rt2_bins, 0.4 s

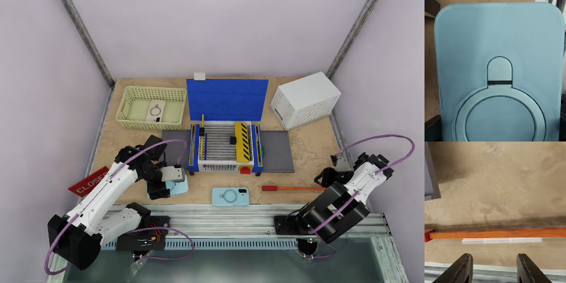R 145 -380 95, 29 30 -91, -19 -91 -36, 31. L 121 207 118, -1 -24 -97, -98 -21 6, 75. Camera -166 25 949, 50 1 -87, 0 -100 -1

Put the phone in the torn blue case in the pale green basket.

0 100 92 124 104 133 139 163 168 141 139 130 127 166 71
